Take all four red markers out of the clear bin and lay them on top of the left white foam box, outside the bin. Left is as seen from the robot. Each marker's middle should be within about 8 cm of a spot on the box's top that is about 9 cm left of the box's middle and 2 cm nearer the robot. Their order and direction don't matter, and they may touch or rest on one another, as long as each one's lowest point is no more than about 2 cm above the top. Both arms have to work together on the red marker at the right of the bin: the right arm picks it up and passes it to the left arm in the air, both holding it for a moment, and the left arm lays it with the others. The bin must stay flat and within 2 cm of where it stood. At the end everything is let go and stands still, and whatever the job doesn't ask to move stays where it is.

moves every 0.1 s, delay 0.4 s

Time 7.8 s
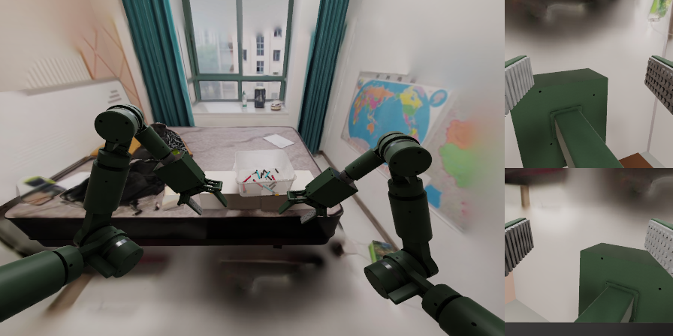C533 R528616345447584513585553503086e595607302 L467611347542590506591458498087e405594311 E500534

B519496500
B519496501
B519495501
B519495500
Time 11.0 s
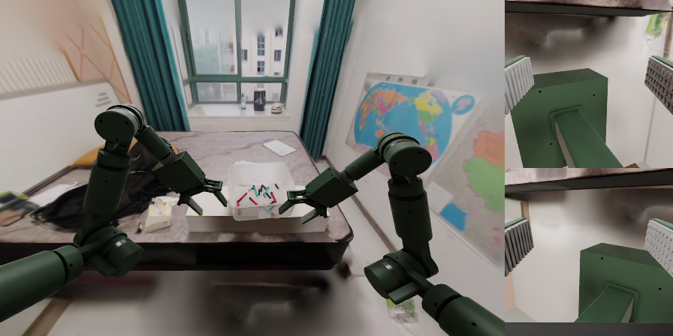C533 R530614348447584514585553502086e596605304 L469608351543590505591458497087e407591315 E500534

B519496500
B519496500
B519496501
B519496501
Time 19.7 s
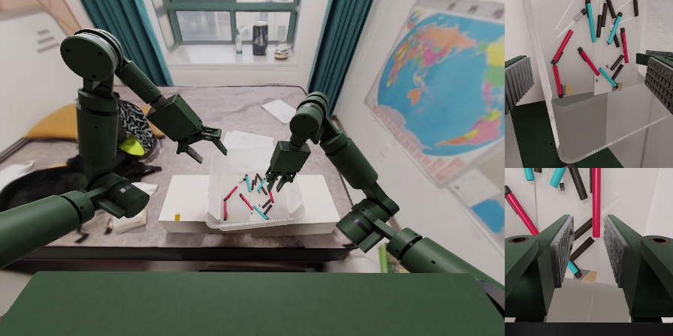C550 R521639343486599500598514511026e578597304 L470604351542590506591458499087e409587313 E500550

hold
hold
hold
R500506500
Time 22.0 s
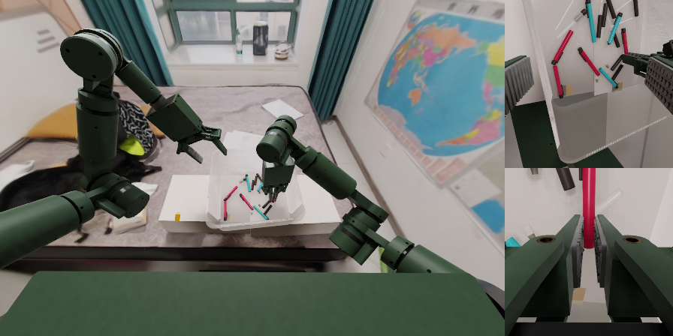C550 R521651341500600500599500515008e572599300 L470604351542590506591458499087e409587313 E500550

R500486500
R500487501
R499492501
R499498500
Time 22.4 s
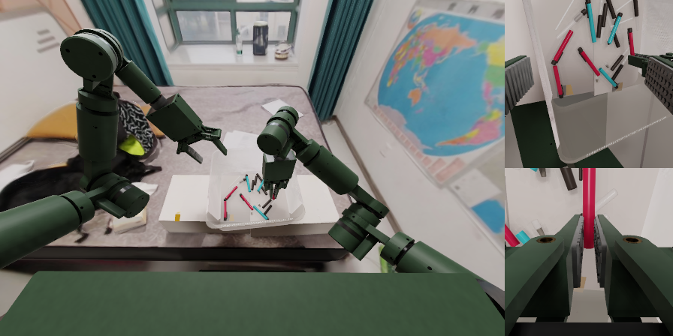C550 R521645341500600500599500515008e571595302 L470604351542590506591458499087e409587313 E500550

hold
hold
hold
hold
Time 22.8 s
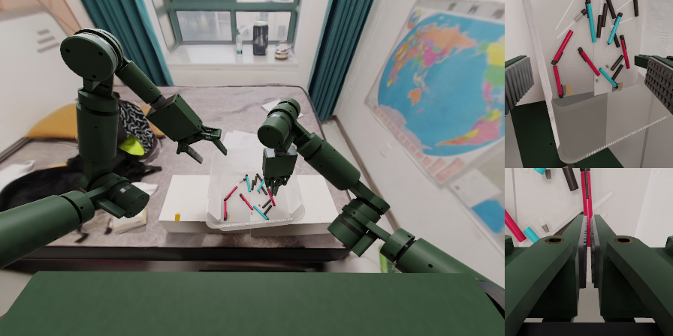C550 R521641342500600500599500515003e570593303 L470604351542590506591458499087e409587313 E500550

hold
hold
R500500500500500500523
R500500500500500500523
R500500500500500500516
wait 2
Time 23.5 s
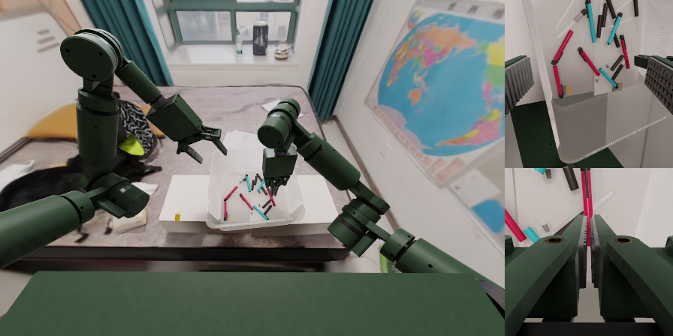C550 R521641342500600500599500515006e570593303 L470604351542590506591458499087e409587313 E500550

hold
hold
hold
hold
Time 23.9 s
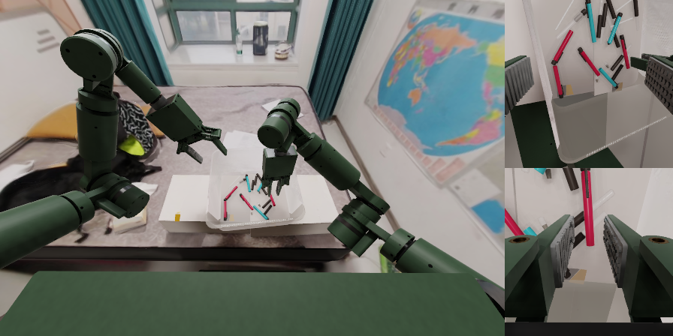C550 R521641342500600500599500515025e570593302 L470604351542590506591458499087e409587313 E500550

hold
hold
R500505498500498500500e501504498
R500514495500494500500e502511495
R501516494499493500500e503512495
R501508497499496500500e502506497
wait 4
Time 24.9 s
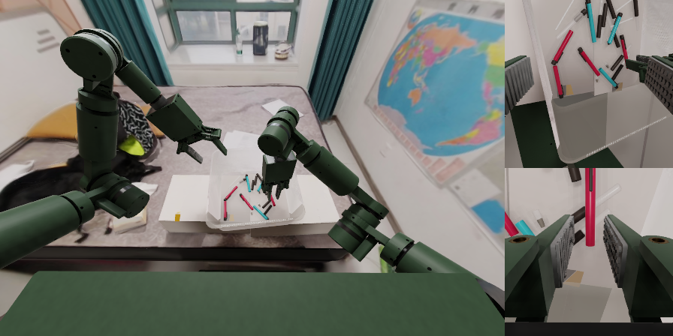C550 R521645340500600500598500522025e571596301 L470604351542590506591458499087e409587313 E500550

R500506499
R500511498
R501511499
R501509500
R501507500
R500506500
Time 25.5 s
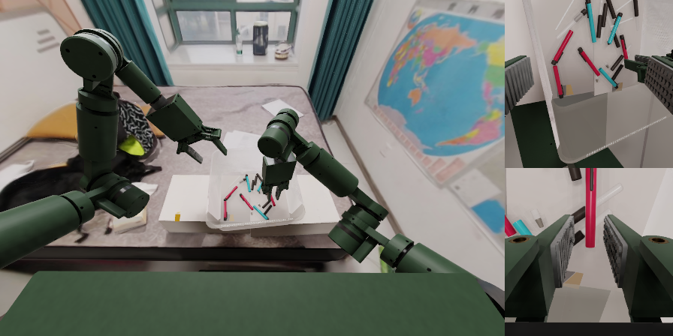C550 R521647340500600500597500522025e571598300 L470604351542590506591458499087e409587313 E500550

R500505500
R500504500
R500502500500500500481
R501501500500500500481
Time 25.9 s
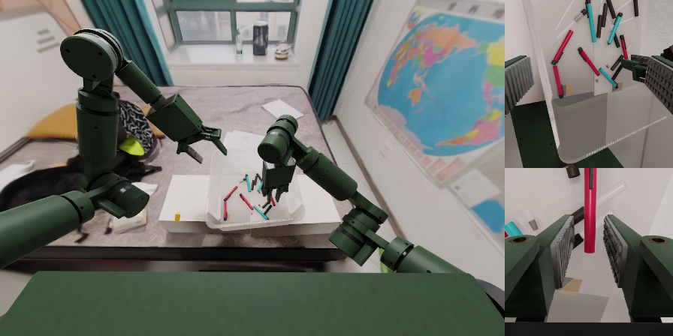C550 R521651339500600500597500522025e572600299 L470604351542590506591458499087e409587313 E500550

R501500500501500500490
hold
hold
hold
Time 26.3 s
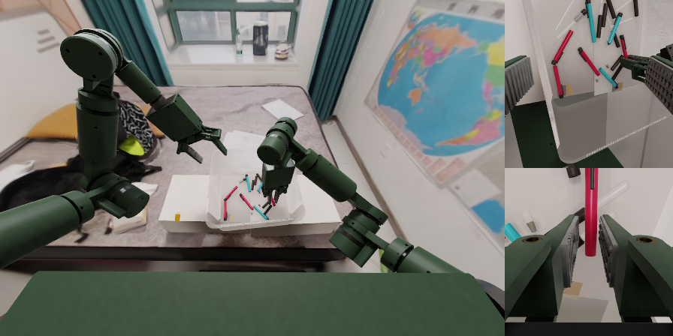C550 R521652339500600500597500522013e572600299 L470604351542590506591458499087e409587313 E500550

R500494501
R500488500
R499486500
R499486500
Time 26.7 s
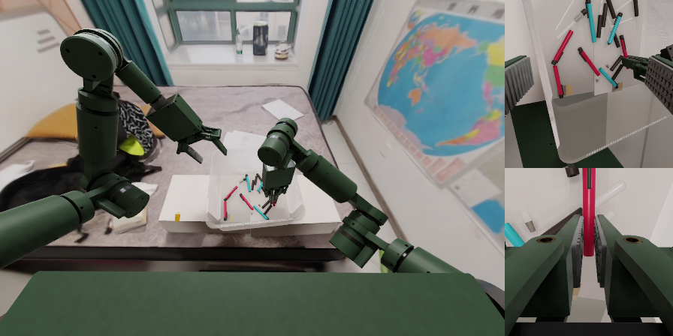C550 R521652339500600500597500523008e572601299 L470604351542590506591458499087e409587313 E500550

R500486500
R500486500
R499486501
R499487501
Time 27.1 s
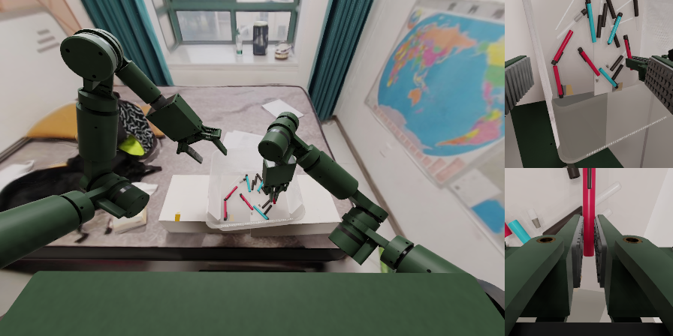C550 R521647339500600500597500522008e571598300 L470604351542590506591458499087e409587313 E500550

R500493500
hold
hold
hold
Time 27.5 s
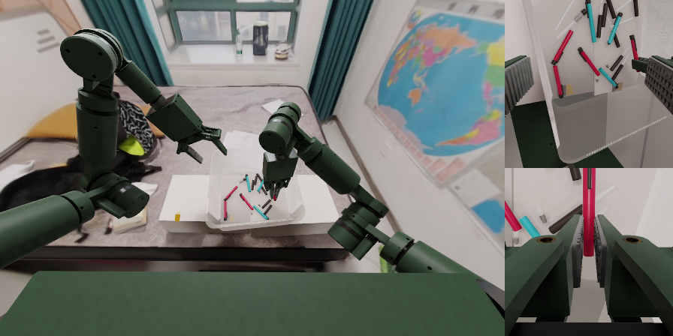C550 R521641340500600500597500522008e570595302 L470604351542590506591458499087e409587313 E500550

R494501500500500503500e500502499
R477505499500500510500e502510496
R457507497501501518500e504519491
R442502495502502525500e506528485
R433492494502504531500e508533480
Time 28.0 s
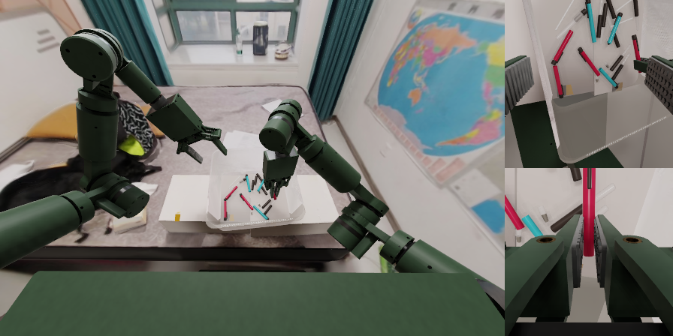C550 R521640340499600500597501522008e570595301 L470604351542590506591458499087e409587313 E500550

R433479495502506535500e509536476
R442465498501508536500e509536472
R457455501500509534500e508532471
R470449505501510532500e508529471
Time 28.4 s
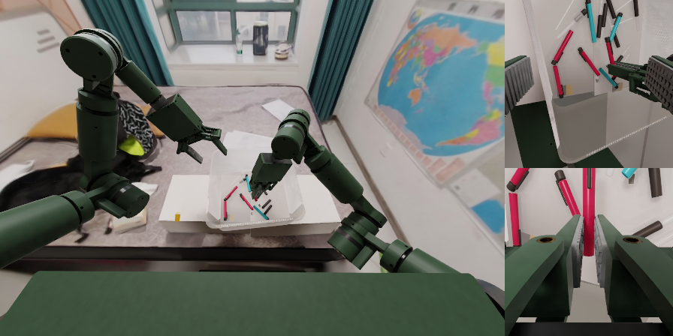C550 R499641338467594503593531521008e572604297 L470604351542590506591458499087e409587313 E500550

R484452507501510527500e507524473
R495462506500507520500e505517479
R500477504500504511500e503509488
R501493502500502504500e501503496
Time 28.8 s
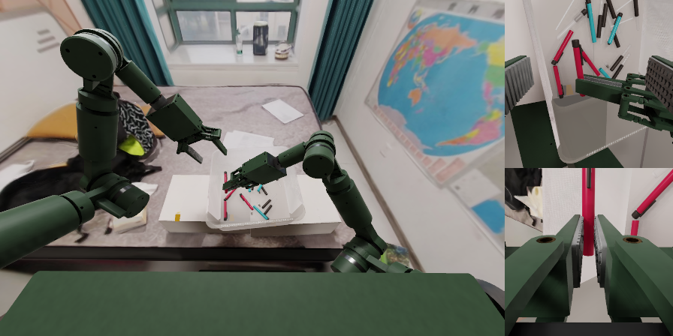C550 R476624339424564512565575512008e576618286 L470604351542590506591458499087e409587313 E500550

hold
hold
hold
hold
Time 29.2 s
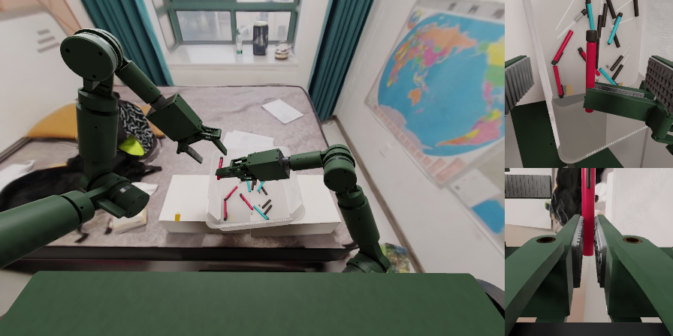C550 R473610341412544520546589507008e578624278 L470604351542590506591458499087e409587313 E500550

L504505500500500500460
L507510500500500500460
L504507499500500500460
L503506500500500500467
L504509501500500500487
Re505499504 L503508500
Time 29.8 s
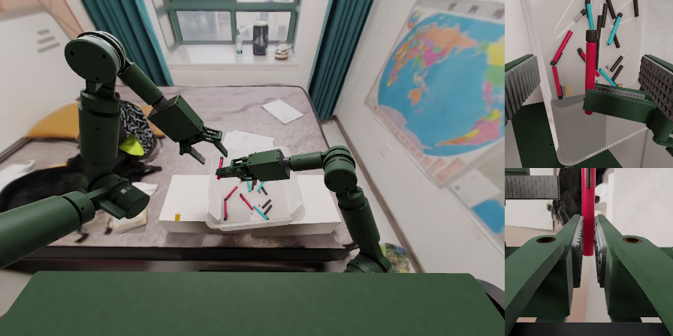C550 R474610341412543520545589506008e578625278 L471605351542590506591458499069e409588313 E500550

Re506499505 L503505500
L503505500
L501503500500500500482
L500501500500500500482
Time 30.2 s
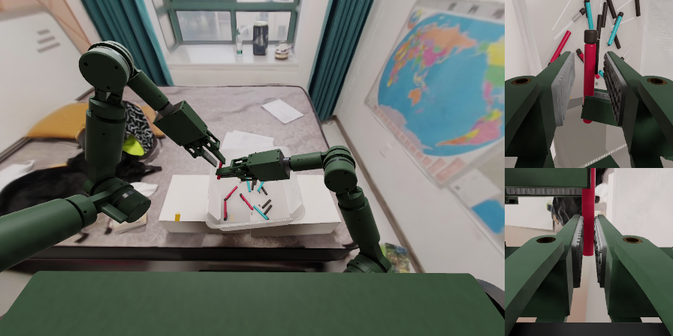C550 R474610341412543520545589506008e578625278 L473608351542590507591458499025e409590312 E500550

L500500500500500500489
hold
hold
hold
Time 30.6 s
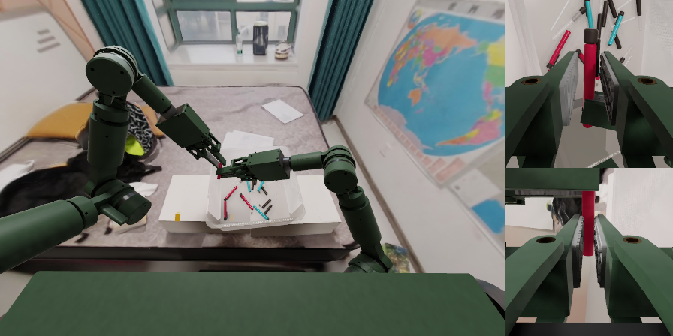C550 R474610341412543520545589507009e579625278 L474610351542590506591458498013e409591312 E500550

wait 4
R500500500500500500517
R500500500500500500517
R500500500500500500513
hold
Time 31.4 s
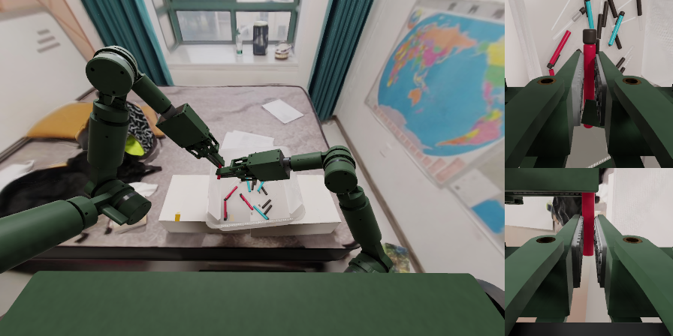C550 R474610341412543520545589506009e580625279 L474610351542590506591458499008e409591312 E500550

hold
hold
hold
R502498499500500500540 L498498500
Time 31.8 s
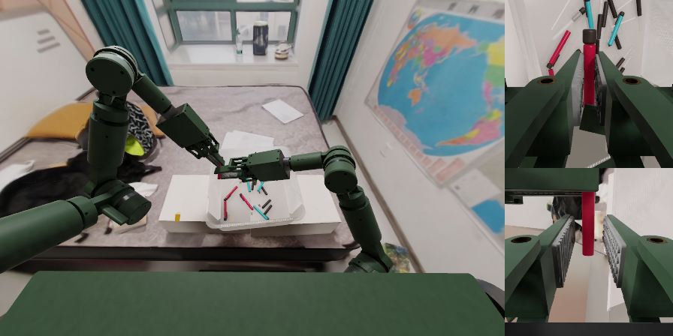C550 R474610341412543520545589506024e580625279 L474610351542590506591458499008e409591312 E500550

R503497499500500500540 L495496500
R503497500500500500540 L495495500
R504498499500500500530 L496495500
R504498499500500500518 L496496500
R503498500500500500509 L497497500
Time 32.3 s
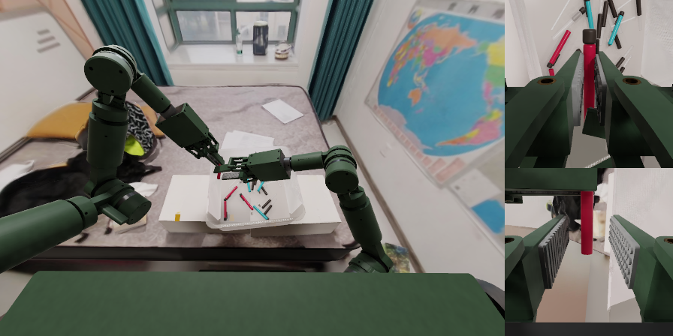C550 R474610341412543520545589506044e580625279 L473609351542590506591458499008e409591312 E500550

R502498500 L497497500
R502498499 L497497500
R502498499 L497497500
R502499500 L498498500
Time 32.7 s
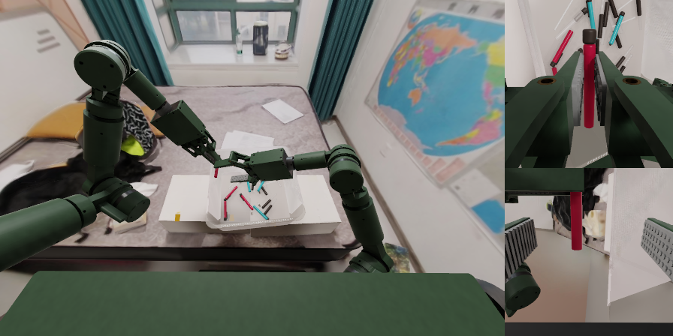C550 R476609340412543520545589506083e580625279 L471608351542590506591458498008e409590312 E500550

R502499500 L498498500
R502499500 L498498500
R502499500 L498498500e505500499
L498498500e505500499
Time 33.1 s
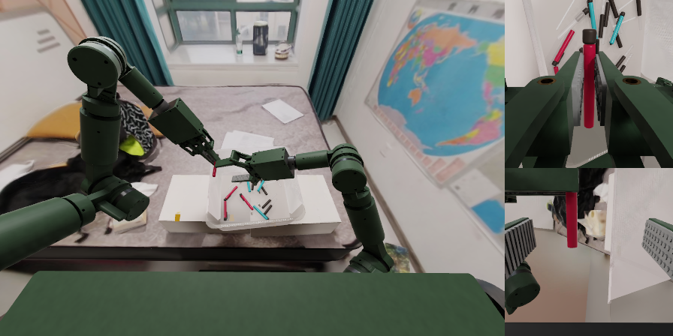C550 R476608340412543520545589506083e580625279 L470606351542590506591458498008e408589313 E500550

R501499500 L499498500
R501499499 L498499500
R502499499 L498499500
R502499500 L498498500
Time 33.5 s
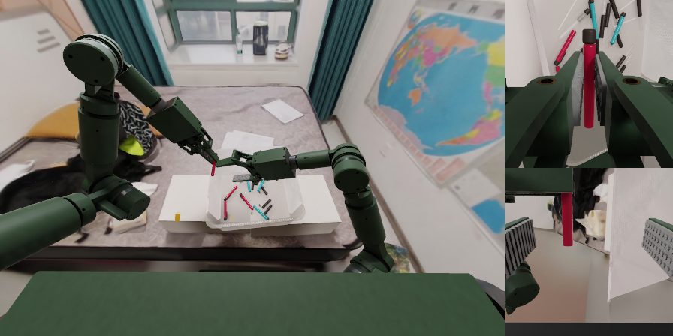C550 R477608340412543520545589506083e581625279 L469606351542590506591458499008e409589313 E500550

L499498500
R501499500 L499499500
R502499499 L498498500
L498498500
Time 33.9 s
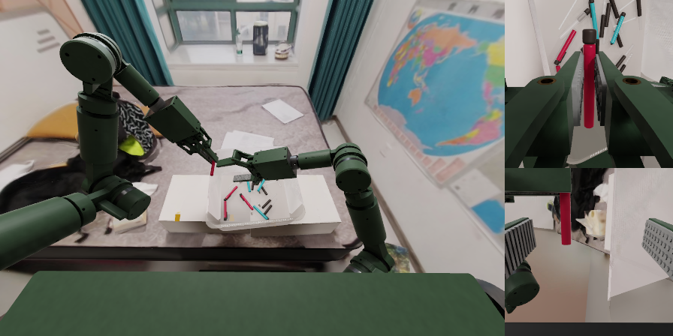C550 R478607340412543520545589507083e581625280 L469605350542590506591458499008e409589313 E500550

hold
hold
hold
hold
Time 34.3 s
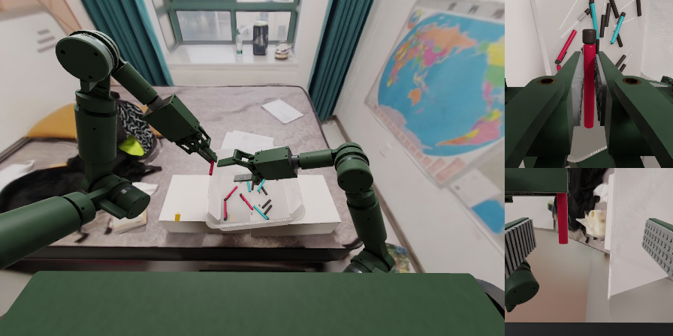C550 R478607340412543520545589507083e582624280 L468604350542590506591458498008e409588313 E500550

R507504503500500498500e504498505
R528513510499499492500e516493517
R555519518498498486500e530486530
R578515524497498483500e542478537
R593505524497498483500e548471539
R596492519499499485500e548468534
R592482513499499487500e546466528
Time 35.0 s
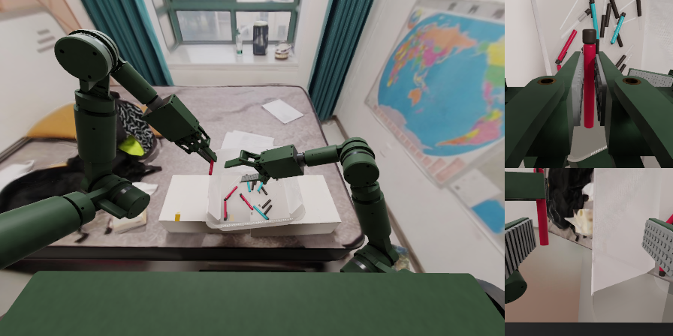C550 R487611342416551518553585506083e587622285 L468604350542590506591458499008e409588313 E500550

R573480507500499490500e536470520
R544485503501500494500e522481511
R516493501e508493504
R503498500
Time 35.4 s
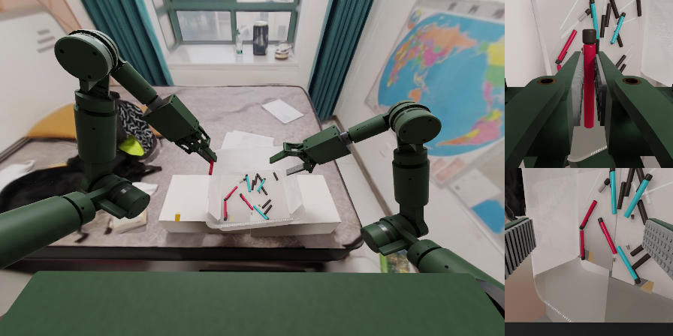C550 R526612350430571513572570504083e605611299 L468604350542590506591458499008e409588313 E500550

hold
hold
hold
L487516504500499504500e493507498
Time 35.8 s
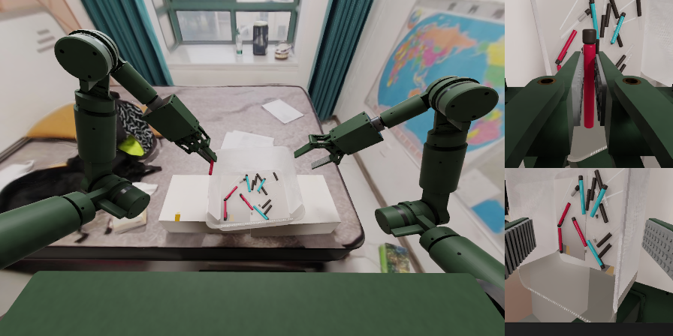C550 R542607351436576513577564505083e614604304 L468604350542590506591458499008e408589313 E500550

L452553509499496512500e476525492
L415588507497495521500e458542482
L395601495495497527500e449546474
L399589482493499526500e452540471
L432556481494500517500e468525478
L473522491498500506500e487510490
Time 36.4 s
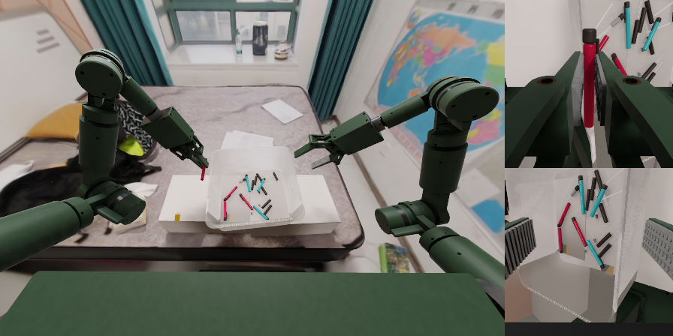C550 R542607351436576513577564505083e614604304 L453620353530595507595470502008e402595310 E500550

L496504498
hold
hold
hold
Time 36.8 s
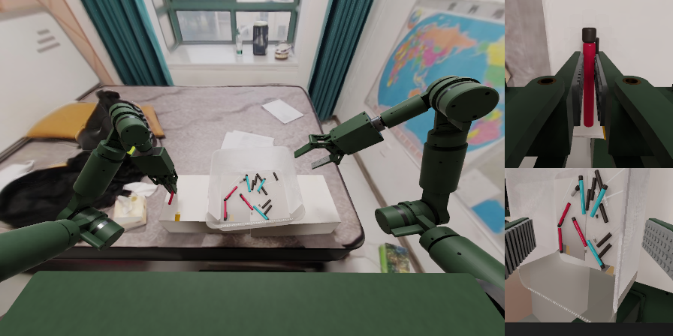C550 R542607351436576513577564505083e614604304 L419649348501600500600499505008e386608301 E500550

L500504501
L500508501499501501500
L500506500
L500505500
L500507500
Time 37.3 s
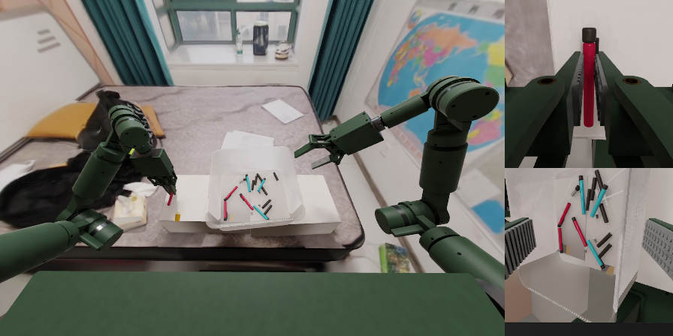C550 R542607351436576513577564505083e614604304 L419650348500600500600500505008e385609301 E500550

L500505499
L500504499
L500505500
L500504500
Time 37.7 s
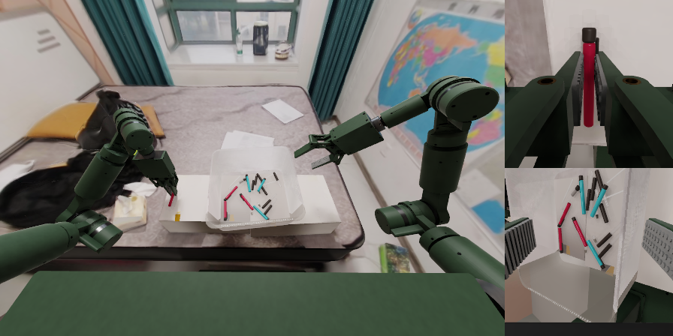C550 R542607351436576513577564505083e614604304 L419653348500600500600500504008e385610300 E500550

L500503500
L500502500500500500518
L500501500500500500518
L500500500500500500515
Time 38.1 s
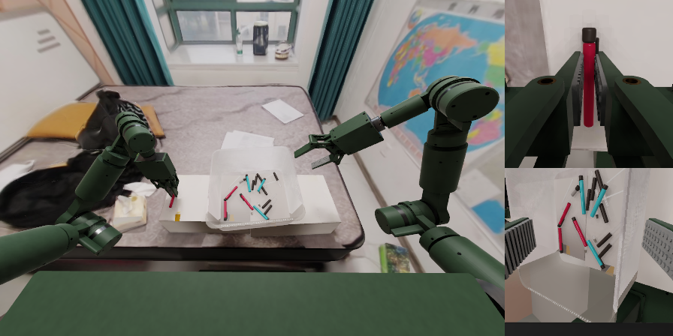C550 R542607351436576513577564505083e614604304 L419655348500600499600500504008e385611299 E500550

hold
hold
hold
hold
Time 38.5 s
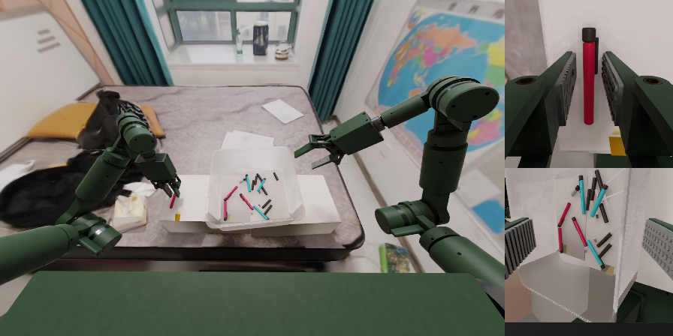C550 R542607351436576513577564505083e614604304 L419655348500600499600500504024e384611299 E500550

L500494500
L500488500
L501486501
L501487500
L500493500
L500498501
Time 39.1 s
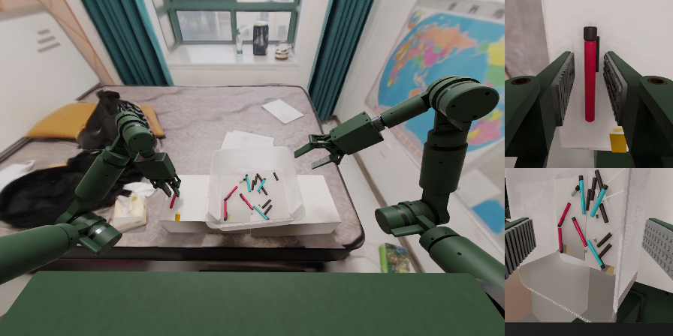C550 R542607351436576513577564505083e614604304 L418654347499600499600501504025e385610299 E500550

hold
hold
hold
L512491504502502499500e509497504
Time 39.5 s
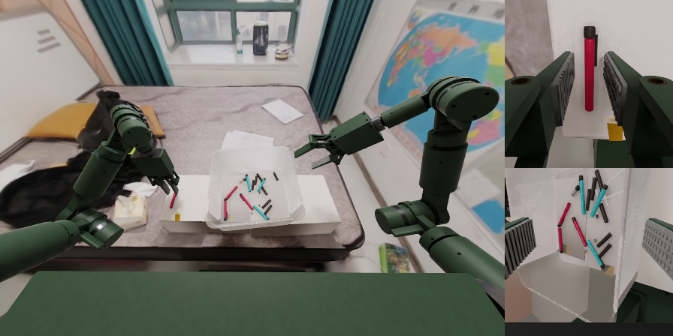C550 R542607351436576513577564505083e614604304 L419650348499600499600501504025e386608301 E500550

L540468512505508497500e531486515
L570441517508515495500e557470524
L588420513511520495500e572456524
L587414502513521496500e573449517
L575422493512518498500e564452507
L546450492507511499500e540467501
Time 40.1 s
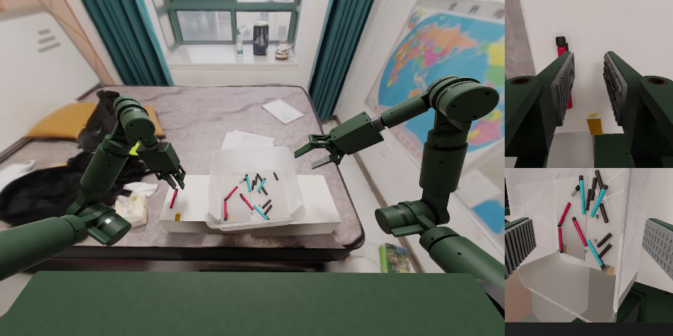C550 R542607351436576513577564505083e614604304 L431640351503600504600498495025e395603305 E500550

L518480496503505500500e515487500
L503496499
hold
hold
